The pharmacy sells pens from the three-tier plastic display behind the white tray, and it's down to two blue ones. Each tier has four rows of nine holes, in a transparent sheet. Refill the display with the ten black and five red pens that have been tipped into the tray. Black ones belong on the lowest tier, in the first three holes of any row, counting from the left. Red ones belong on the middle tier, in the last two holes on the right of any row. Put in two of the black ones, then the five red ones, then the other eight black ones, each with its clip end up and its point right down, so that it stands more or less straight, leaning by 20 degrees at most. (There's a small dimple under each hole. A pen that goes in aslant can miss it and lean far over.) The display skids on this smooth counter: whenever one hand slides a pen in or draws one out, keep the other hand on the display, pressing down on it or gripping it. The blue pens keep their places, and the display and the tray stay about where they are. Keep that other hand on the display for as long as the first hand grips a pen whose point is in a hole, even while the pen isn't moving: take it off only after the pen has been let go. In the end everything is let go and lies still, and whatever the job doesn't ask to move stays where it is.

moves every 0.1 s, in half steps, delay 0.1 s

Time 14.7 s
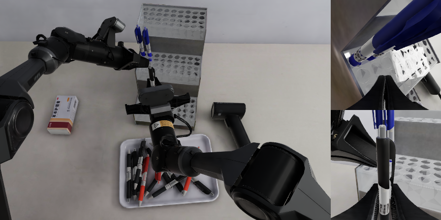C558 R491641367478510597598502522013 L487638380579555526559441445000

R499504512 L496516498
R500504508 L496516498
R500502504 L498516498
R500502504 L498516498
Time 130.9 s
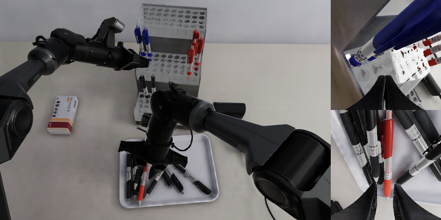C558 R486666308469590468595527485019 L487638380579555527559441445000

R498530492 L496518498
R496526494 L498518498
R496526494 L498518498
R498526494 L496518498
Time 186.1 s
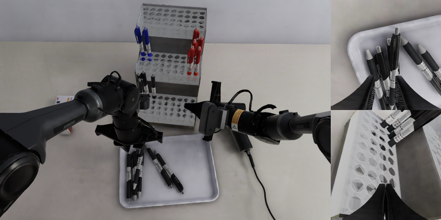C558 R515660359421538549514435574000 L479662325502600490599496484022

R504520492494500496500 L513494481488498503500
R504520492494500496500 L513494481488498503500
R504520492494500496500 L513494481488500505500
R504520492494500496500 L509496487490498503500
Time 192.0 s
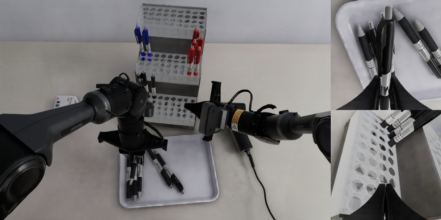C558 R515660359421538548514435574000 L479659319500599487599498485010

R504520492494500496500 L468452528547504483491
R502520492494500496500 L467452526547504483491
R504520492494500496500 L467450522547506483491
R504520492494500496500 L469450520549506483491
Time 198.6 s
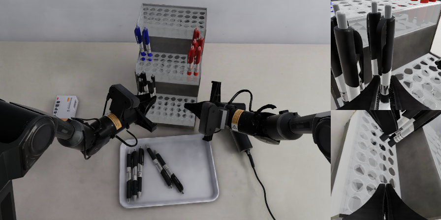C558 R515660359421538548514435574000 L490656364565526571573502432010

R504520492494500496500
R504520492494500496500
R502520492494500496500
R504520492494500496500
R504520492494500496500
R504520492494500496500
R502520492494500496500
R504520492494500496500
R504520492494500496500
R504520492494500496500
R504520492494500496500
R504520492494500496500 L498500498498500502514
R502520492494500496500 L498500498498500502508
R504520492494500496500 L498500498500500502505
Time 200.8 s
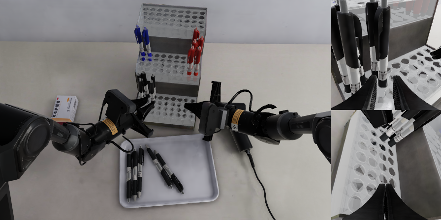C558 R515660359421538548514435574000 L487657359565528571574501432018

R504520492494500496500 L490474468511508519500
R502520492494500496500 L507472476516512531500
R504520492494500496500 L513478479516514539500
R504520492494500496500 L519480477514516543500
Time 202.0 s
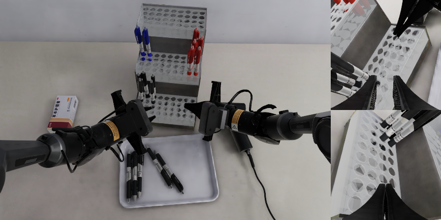C558 R515660359421538548514435574000 L490649345557554562533554423018

R504520492494500496500 L511510477504520542500
R504520492494500496500 L509508475504520542500
R502520492494500496500 L507506476504522542500
R504520492494500496500 L506504472504524542500
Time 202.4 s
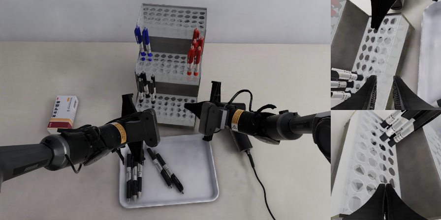C558 R515660359421538548514435574000 L492652340549566557509560421018

R504520492494500496500 L504504470502522542500
R504520492494500496500 L502502468502524542500
R504520492494500496500 L500500466502526542500
R504520492494500496500 L498498466502528542500
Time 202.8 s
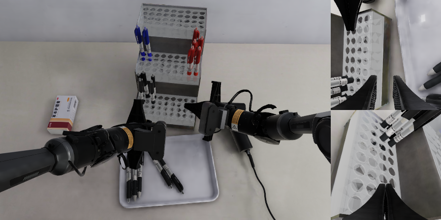C558 R515660359421538548514435574000 L492653335541575551488561421018

R504520492494500496500 L496496464500528540500
R504520492494500496500 L498502468496526540500
R504520492494500496500 L500506470494524538500
R504520492494500496500 L505516478494524540500
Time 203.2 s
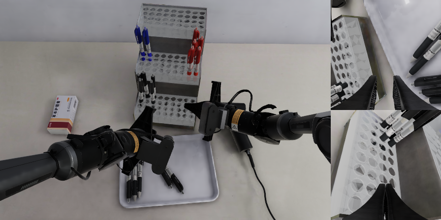C558 R515660359421538549514435574000 L491653329530584545461554426018

R504520492494500496500 L507526482490524541500
R504520492494500496500 L507532484488526541500
R502520492494500496500 L503534482488526543500
R502520492494500496500 L505534478486526541500
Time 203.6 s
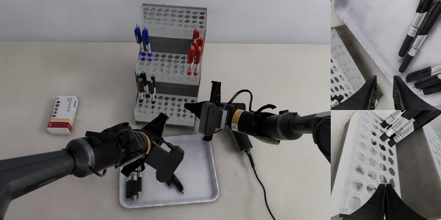C558 R515660359421538549514435574000 L493656325516592537438538432018

R504520492494500496500 L505532478486524541500
R504520492494500496500 L501522486490518529500
R504520492494500496500 L499520484489516527500
R504520492494500496500 L499518484489514525500
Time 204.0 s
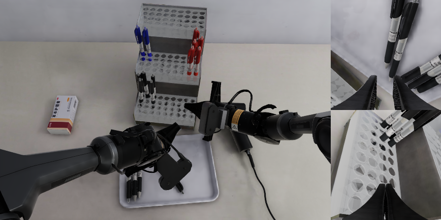C558 R515660359421538548514435574000 L494660322504595530425523438018

R504520492494500496500 L501518484489516525500
R504520492494500496500 L499514488493510518500
R502520492494500496500 L499512488493510518500
R502520492494500496500 L499512488493510518500
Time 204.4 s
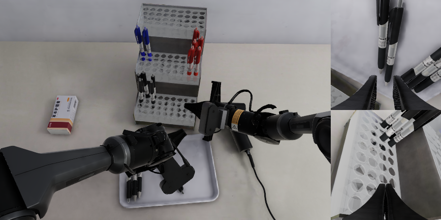C558 R515660359421538548514435574000 L494662320496596527419513443018

R504520492494500496500 L499514486491514521500
R504520492494500496500 L499514484491514521500
R504520492494500496500 L497510490493508516500
R502520492494500496500 L498508494495504510500
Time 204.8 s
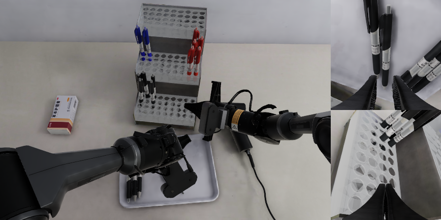C558 R515660359421538548514435574000 L494663318489597524414503449018

R504520492494500496500 L498506498496500506500
R504520492494500496500 L498506498
R502520492494500496500 L498506498
R504520492494500496500 L498506498
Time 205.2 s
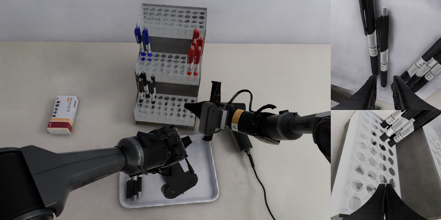C558 R515660359421538549514435574000 L494663318488597523414501450018

R504520492494500496500 L498504498
R504520492494500496500
R504520492494500496500
R504520492494500496500
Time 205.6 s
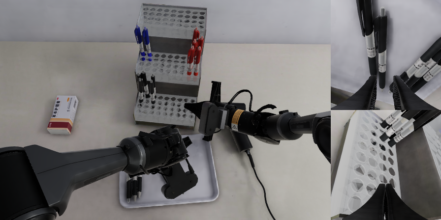C558 R515660359421538548514435574000 L494663317487597522414500449018

R504520492494500496500
R504520492494500496500
R504520492494500496500
R504520492494500496500 L500520500
R504520492494500496500 L500536500
R504520492494500496500 L502544500500498500500
R504520492494500496500 L500542502
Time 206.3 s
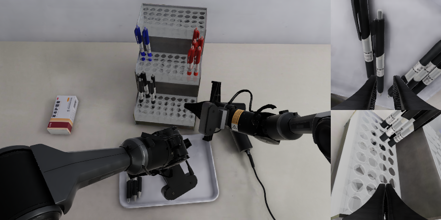C558 R515660359421538548514435574000 L494668317485597521414498449018

R504520492494500496500 L500534506
R504520492494500496500 L498526506
R504520492494500496500 L498522506
R502520492494500496500 L498516506
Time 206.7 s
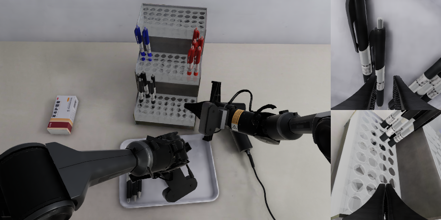C558 R515660359421538548514435574000 L494672317485597521414498449018

R504520492494500496500 L496518506
R504520492494500496500 L496518506
R504520492494500496500 L494520506
R504520492494500496500 L496516506
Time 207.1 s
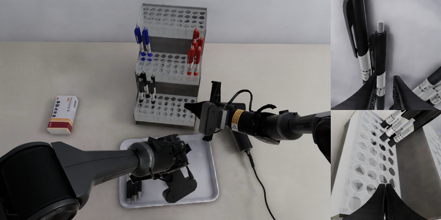C558 R515660359421538548514435574000 L494674317485597521414498449018

R504520492494500496500 L494512504
R502520492494500496500 L494506504
R504520492494500496500 L496504504
R504520492494500496500 L496504506
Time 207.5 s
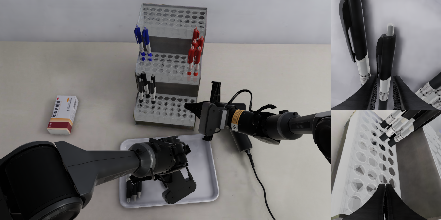C558 R515660359421538548514435574000 L494675317485597521414498449018

R504520492494500496500 L496504506
R504520492494500496500 L496504504
R504520492494500496500 L496502502
R504520492494500496500
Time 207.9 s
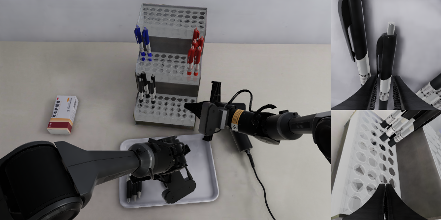C558 R515660359421538548514435574000 L494676317486597521414499449018

R504520492494500496500
R502520492494500496500
R504520492494500496500
R504520492494500496500
R502520492494500496500
R504520492494500496500 L500500500500500498482
R504520492494500496500 L500500500500500498482
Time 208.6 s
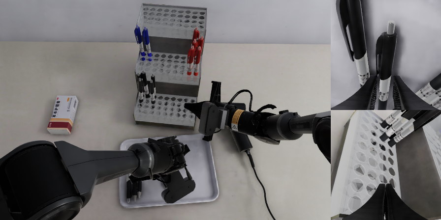C558 R515660359421538549514435574000 L493676318486597521414499449016

R502520492494500496500 L500500502500500500488
R504520492494500496500 L500500502500500500488
R504520492494500496500 L500498500500500500488
R504520492494500496500 L500486500
R504520492494500496500 L500472500
R504520492494500496500 L500452500
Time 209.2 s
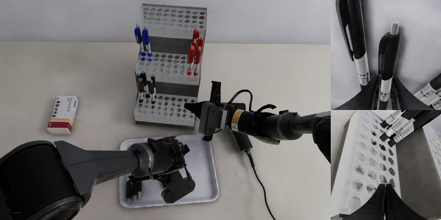C558 R515660359421538548514435574000 L493675318486597522414499449013

R504520492494500496500 L500436498
R504520492494500496500 L502450498
R502520492494500496500 L502468498
R504520492494500496500 L502484498
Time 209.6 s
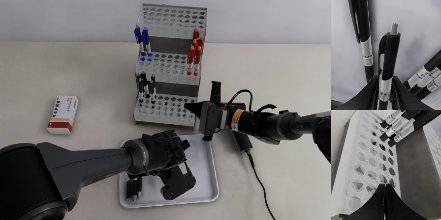C558 R515660359421538548514435574000 L493669318486597522414500449013

R504520492494500496500 L502488498
R504520492494500496500 L504488498
R504520492494500496500 L504488500
R504520492494500496500 L504490500
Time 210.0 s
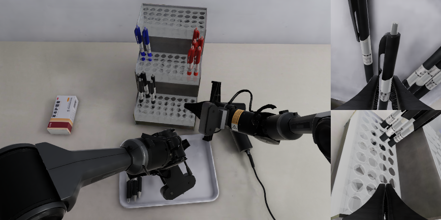C558 R515660359421538548514435574000 L493668318486597522414499449013

R504520492494500496500 L502494498
R504520492494500496500 L502496498
R504520492494500496500
R504520492494500496500
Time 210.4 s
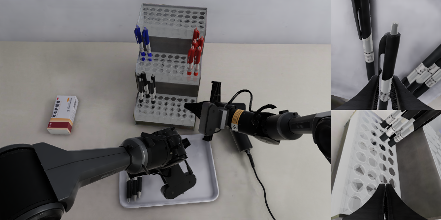C558 R515660359421538548514435574000 L493667318486597522414499449013

R502520492494500496500
R504520492494500496500
R504520492494500496500 L505494510503490488490
R504520492494500496500 L509488518509480475490
R504520492494500496500 L511484525512472465490
R502520492494500496500 L514486529512468461490
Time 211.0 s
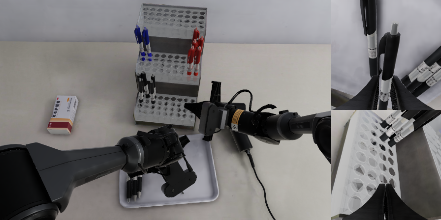C558 R515660359421538548514435574000 L494665319491597523417506444013

R504520492494500496500 L514484529512466461490
R504520492494500496500 L512482527512466459490
R504520492494500496500 L512478527510466459490
R504520492494500496500 L512476529510466457490
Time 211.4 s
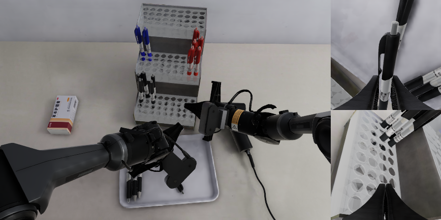C558 R515660359421538548514435574000 L496662323506595530431525432013

R504520492494500496500 L512472529510466457490
R504520492494500496500 L510470528510468457490
R504520492494500496500 L507472526508468458490
R504520492494500496500 L503474526506468458490
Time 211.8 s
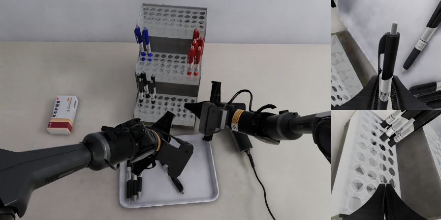C558 R515660359421538548514435574000 L497657328522590538454544423013

R502520492494500496500 L501480526504466456490
R504520492494500496500 L499484526502464456490
R504520492494500496500 L497484524502464456490
R504520492494500496500 L495484522502466456490
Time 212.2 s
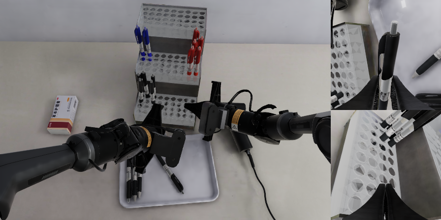C558 R515660359421538548514435574000 L497654331533583544479552417013

R502520492494500496500 L493482522500466456490
R504520492494500496500 L491480523502468456490
R504520492494500496500 L491478521500468456490
R502520492494500496500 L489476521499468454490
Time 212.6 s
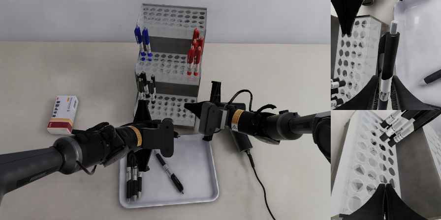C558 R515660359421538548514435574000 L495652334542576550505553416013

R502520492494500496500 L487472521499468454490
R504520492494500496500 L485470519499470452490
R504520492494500496500 L485470517501472454490
R504520492494500496500 L485468517501472452490
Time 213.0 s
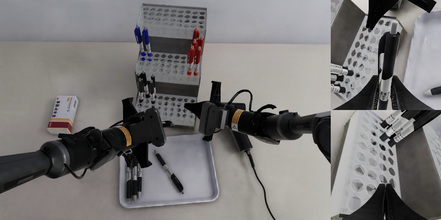C558 R515660359421538548514435574000 L492649337548567557529549418013

R504520492494500496500 L485470521501474452490
R504520492494500496500 L487470525499472450490
R502520492494500496500 L490472529499474450490
R504520492494500496500 L492474533497474452490
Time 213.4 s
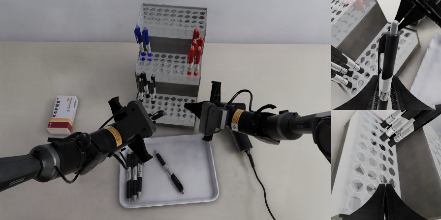C558 R515660359421538548514435574000 L490644340554553565554537425013

R504520492494500496500 L488480535497474450490
R504520492494500496500 L486484533495476450490
R504520492494500496500 L482484531495476450490
R504520492494500496500 L480482531497478450490
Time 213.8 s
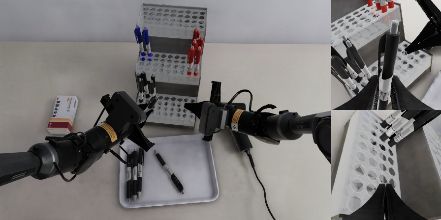C558 R515660359421538548514435574000 L488641345556542571570523432013

R504520492494500496500 L482484531497480452490
R504520492494500496500 L484486533497480454490
R504520492494500496500 L496494536498486466490
R504520492494500496500 L506502538499490476490
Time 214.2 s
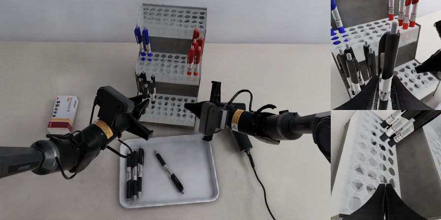C558 R515660359421538548514435574000 L486639351556530578581502441013

R504520492494500496500 L512502535501494484490
R504520492494500496500 L510500530501496488490
R504520492494500496500 L511498523502498492490
R504520492494500496500 L511498519502500494490
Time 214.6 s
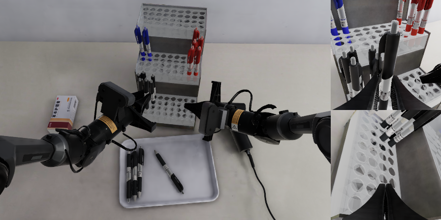C558 R515660359421538548514435574000 L488640355555528579582498443013

R504520492494500496500 L511500517502500494490
R504520492494500496500 L511504517
R504520492494500496500 L513506515
R504520492494500496500 L513506515
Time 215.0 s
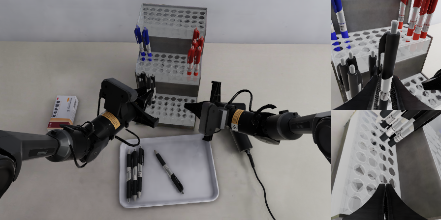C558 R515660359421538548514435574000 L489640358555527579582498443013

R504520492494500496500 L509506510
R504520492494500496500 L504506506
R504520492494500496500 L502504502
R504520492494500496500 L502504502
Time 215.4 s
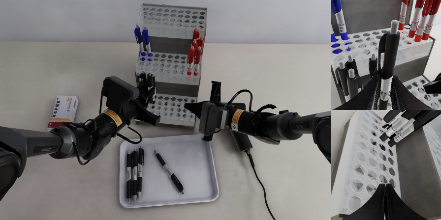C558 R515660359421538548514435574000 L489640359555526579582498443013

R502520492494500496500 L502504502
R504520492494500496500
R504520492494500496500
R504520492494500496500 L502494502
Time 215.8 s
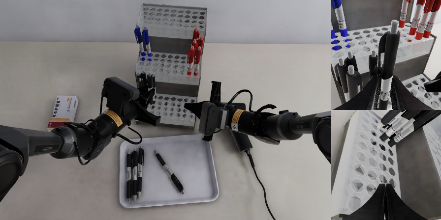C558 R515660359421538548514435574000 L489641359555527579583497444013

R504520492494500496500 L502494502
R504520492494500496500
R504520492494500496500
R504520492494500496500
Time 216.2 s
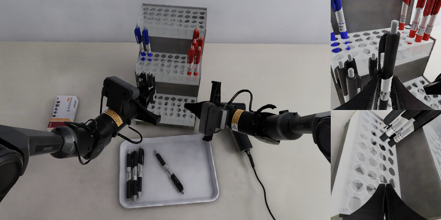C558 R515660359421538548514435574000 L490640360555526579583496444013

R504520492494500496500
R504520492494500496500 L498510500498500500490
R504520492494500496500 L498518500496500498490
R504520492494500496500 L498528500
R504520492494500496500 L498532500
R504520492494500496500 L500536498
